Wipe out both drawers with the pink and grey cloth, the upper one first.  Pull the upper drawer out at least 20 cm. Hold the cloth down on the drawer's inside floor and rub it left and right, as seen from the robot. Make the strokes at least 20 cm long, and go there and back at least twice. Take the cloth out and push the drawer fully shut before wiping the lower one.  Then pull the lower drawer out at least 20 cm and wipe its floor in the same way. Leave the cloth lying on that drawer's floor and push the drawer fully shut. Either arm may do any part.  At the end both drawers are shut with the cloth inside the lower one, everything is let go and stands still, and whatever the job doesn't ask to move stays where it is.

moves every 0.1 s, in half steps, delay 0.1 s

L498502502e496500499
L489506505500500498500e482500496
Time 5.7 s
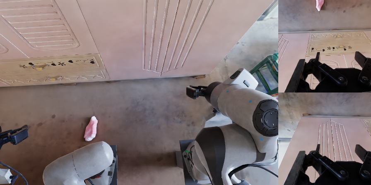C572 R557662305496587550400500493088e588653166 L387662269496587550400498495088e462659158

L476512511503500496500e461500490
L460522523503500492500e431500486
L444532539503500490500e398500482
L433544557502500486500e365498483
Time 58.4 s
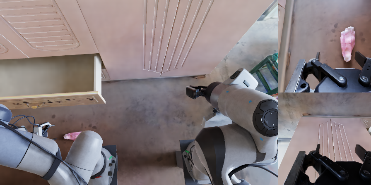C572 R557662305496587550400500493088e588653166 L359808279550581530507531405088e372646261

L474610484464518495500
L471590492476514501500
L471580492480514501500
L473572494484512502500
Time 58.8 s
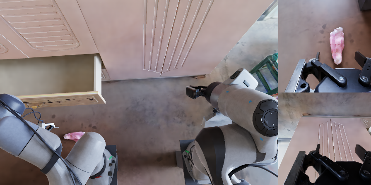C572 R557662305496587550400500493088e588653166 L360817276556582512501514401088e372656271

L475568494484512500500
L476568497486512502500
L476568499486512502500
L478570501486512502500
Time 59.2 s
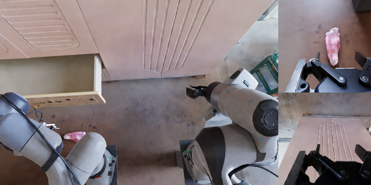C572 R557662305496587550400500493088e588653166 L360820274559581505499507400088e373660274

L478568501488512502500
L477566503490512503500
L477560503493510505500
L477554505495508505500
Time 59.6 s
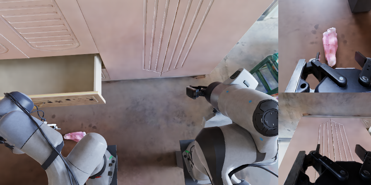C572 R557662305496587550400500493088e588653166 L360823274561579499497502400088e373664277

L477550505497508506500
L477546507497508506500
L477546507497508506500
L481544507497508506500
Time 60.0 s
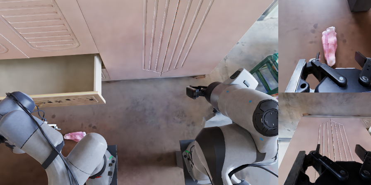C572 R557662305496587550400500493088e588653166 L359824273560580498496500400088e374666277

L485538506499506504500
L489528505
L490516503
L492504501
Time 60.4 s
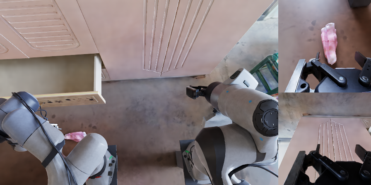C572 R557662305496587550400500493088e588653166 L358830274560580495492499400088e374671279

L494496501
L498492502
L501492504
L503492505
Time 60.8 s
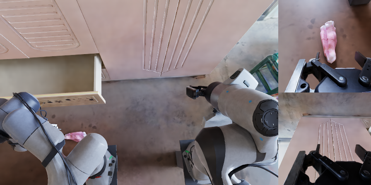C572 R557662305496587550400500493088e588653166 L357830274559581494492499400088e374672279

L503492505
L503492505
L503492505
L503492505
L505494505
L508496503
L508498501
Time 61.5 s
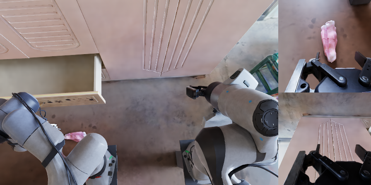C572 R557662305496587550400500493088e588653166 L356830274559581495493499400088e374671279

L506498501
hold
hold
hold
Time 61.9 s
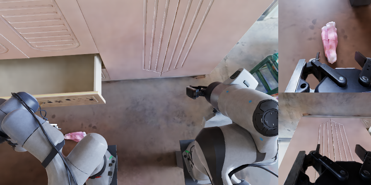C572 R557662305496587550400500493088e588653166 L357829274559581496494500400088e374671279

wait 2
L508520499
L518536499500498500500
L533562499
L543586496498496500500
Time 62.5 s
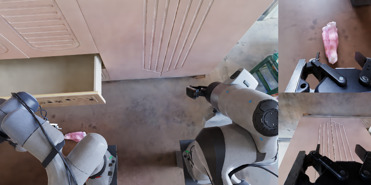C572 R557662305496587550400500493088e588653166 L358830275559581497494500400088e374671279

L545594494
L541600494498498500500
L529598496
L514584500
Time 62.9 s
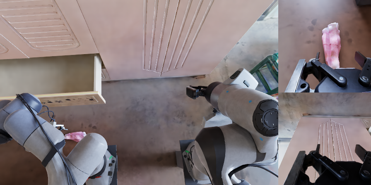C572 R557662305496587550400500493088e588653166 L366840274559581497496499400088e374677280

L506576503502498500500
L499570504
L499564504
L498554502
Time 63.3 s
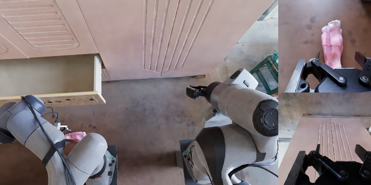C572 R557662305496587550400500493088e588653166 L369847274559581498497499400088e374684279

L498550502
L497548504
L497548504
L499548504
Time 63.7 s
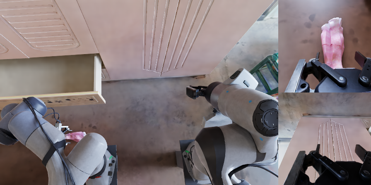C572 R557662305496587550400500493088e588653166 L370851274559581498498499400088e374688279

L500548502
L500548502
L498542502
L498538502
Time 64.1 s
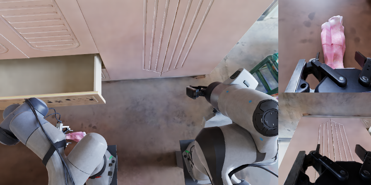C572 R557662305496587550400500493088e588653166 L371854274559581498497499400088e374690279

L496532501
L495530503
L495528503
L495528503e498528488
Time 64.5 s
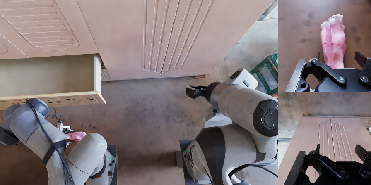C572 R557662305496587550400500493088e588653166 L371855274559581498497500400088e374691278

L498526502e498526488
L496518501
L494510499
L494502499
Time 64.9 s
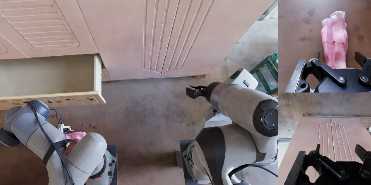C572 R557662305496587550400500493088e588653166 L371858274559581500498501400088e374694277

L496496499
L500492498
L503492496
L505492497
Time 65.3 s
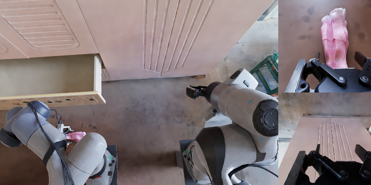C572 R557662305496587550400500493088e588653166 L370859274558581499497501400088e374695277

L502492498
L502492498
L502492500
L502492500
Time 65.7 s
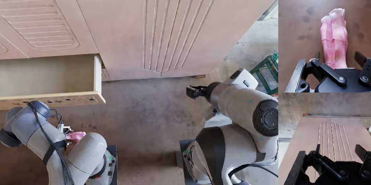C572 R557662305496587550400500493088e588653166 L370859274559581498497500400088e374695277

L502492500
L502496500500500500460
L502498500500500500460
L504498501500500500460
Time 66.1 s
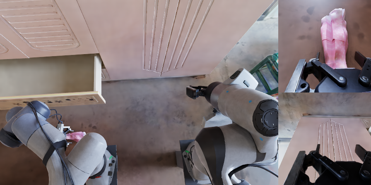C572 R557662305496587550400500493088e588653166 L370859274559581498497500400079e374695277

L502498498500500500460
L502498498500500500460
L502498498500500500460
L502498498500500500460
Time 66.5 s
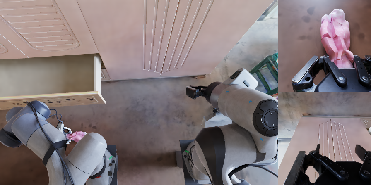C572 R557662305496587550400500493088e588653166 L370859274559581498497500400048e374695277

L502498498500500500460
hold
hold
hold
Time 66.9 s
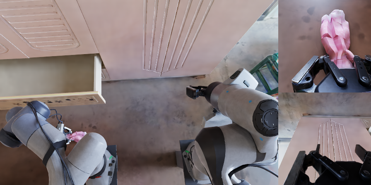C572 R557662305496587550400500493088e588653166 L370859274559581499497500400047e374695277

Le495498491
Le495498491
hold
hold
hold
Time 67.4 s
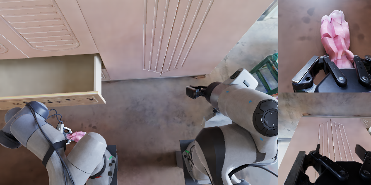C572 R557662305496587550400500493088e588653166 L370859274559581499497500400047e374695276

hold
hold
hold
hold
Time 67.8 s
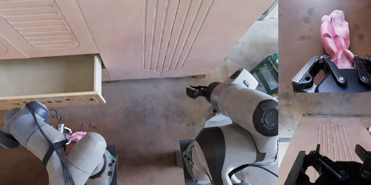C572 R557662305496587550400500493088e588653166 L370859274559581499497500400047e373694276

hold
L498480500
L498458500
L504416501
L510380501499500504490
L524356501499498506460
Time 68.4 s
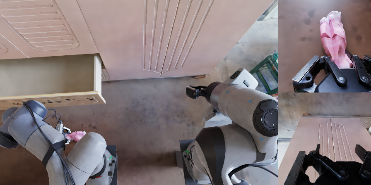C572 R557662305496587550400500493088e588653166 L370854274558581499498500400042e373689276

L538342503501498510462
L550338505500498512464
L554338504502496514465
L552340503502496512465
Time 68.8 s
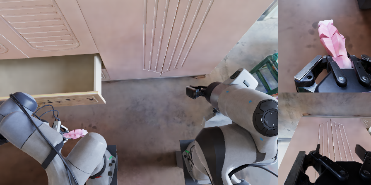C572 R557662305496587550400500493088e588653166 L373834275554584498500498400035e374668278

L546342502504496513466
L538344505504496513490
L531346508506496513490e588344492
L525346510505496511490
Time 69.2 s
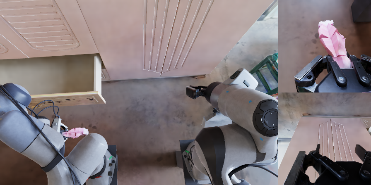C572 R557662305496587550400500493088e588653166 L380812275549587498501497400034e382644278

L519346509505496511490
L516344512505496509490
L518342519505494505490
L518338519504494503490
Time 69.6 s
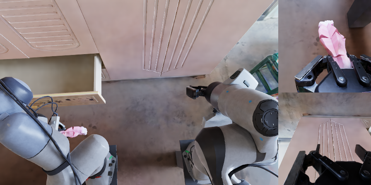C572 R557662305496587550400500493088e588653166 L383792274544590498501498400033e395624274

L513336520504494503490
L513336520506494503490
L513336522506494503490
L515336522508494503490
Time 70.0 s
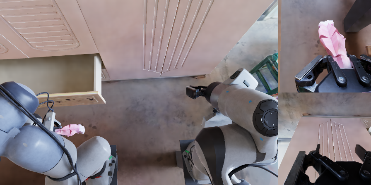C572 R557662305496587550400500493088e588653166 L385770274542591497502496400033e411608262

L515336524508494503490
L513336524510494503490
L511334524510494503490
L509334519508494503490
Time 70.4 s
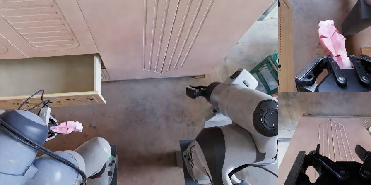C572 R557662305496587550400500493088e588653166 L389749276541591498503496400032e428598240

L506334515508494503490
L503334521505494505490
L502336529505494507490
L496346556503494508490
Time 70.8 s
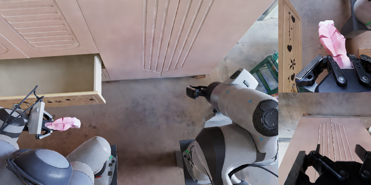C572 R557662305496587550400500493088e588653166 L392728278540592500504498400032e444598221

L489356579503496508490e545508482
L482388596501498506490e509496519
L482418611
L484440615502498498490
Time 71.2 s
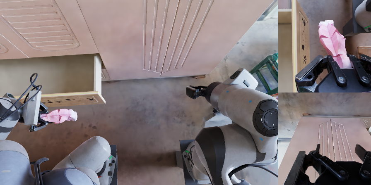C572 R557662305496587550400500493088e588653166 L392712286532595501505499400032e453600214

L485458619503498494490
L482470627501498494490
L479478632503498494490
L476482640503498494490
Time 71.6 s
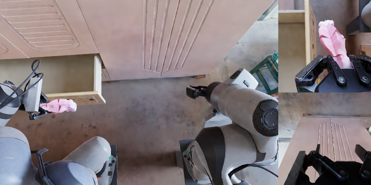C572 R557662305496587550400500493088e588653166 L392708297529596500505499400032e451598218

L476484644503498494490
L478484642503496494490
L478484644503496496490
L480484645
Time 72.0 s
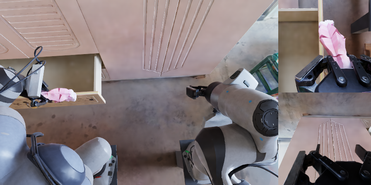C572 R557662305496587550400500493088e588653166 L391708311527596500505498400032e445597228

L480484643505498497490
L482490645505498497490
L482498645505498495490
L484502643505498495490
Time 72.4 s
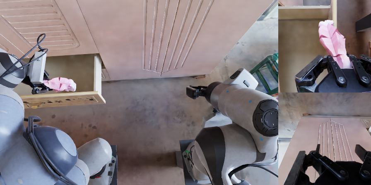C572 R557662305496587550400500493088e588653166 L389708325525597499505498400032e439596237

L485524633505498495490
L485544623503496494490
L488556611503496492490
L489570591503496492490
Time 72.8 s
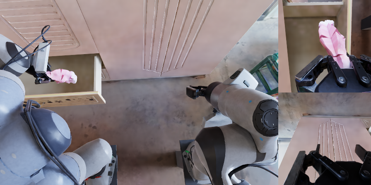C572 R557662305496587550400500493088e588653166 L388713338523597499505498400032e434598248

L491578578505496493490
L491580565505496493490
L494584556505496491490
L495588548505498491490
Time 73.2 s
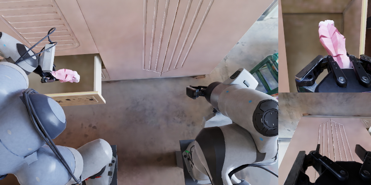C572 R557662305496587550400500493088e588653166 L388725343522597499506497400032e429600257

L496588544505500493490
L496592540507502493490e451536564
L497596538507502493490e449540561
L497594534507500491490
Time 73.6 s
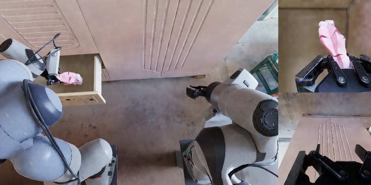C572 R557662305496587550400500493088e588653166 L388739345522597498507497400031e424604265

L492596531507500491490
L490596531507500493490
L491592533507500493490
L493570533507500493490
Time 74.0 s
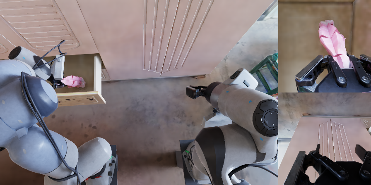C572 R557662305496587550400500493088e588653166 L388753345523597499507497400031e419608271

L493560533507500493490
L498558532505502491490
L504566529503502490490
L506570527502502488490
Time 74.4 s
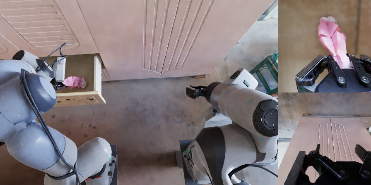C572 R557662305496587550400500493088e588653166 L386758346521598501508499400030e417611274

L507572521502502488490
L504570517501504490490
L500568514501504490490
L498564512499502490490
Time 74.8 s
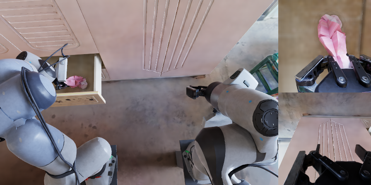C572 R557662305496587550400500493088e588653166 L387762347522598502508500400030e415613276

L496560512499502490490
L494560511501502492490
L496558512501502492490
L496554512501502492490
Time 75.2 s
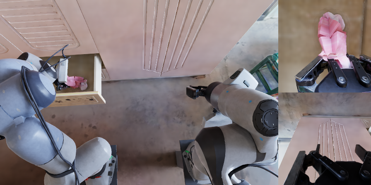C572 R557662305496587550400500493088e588653166 L387764347522598501507500400030e414614278

L498552512501502492490
L498550512501502490490
L500550512501502490490
L500550512499502490490
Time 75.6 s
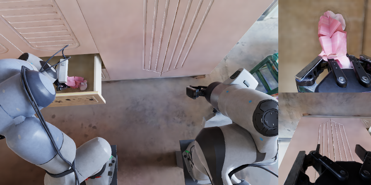C572 R557662305496587550400500493088e588653166 L387764347522598502508500400030e414614278

L500548512499502492490
L500548514499502492490
L500548512499502492490
L500548514499502492490
